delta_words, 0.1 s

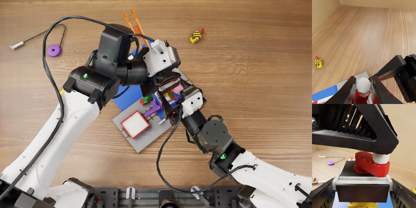R 31 654 259, -52 1 85, 85 0 52, 64. L 39 599 279, 85 48 23, 27 0 -96, 16. Camera 890, -1 95 31, 100 1 0

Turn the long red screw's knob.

R right 2 away 2 tipaway 0 close 5 L left 8 down 1 near 9 tipnear 1 ccw 1 tipleft 1 close 4
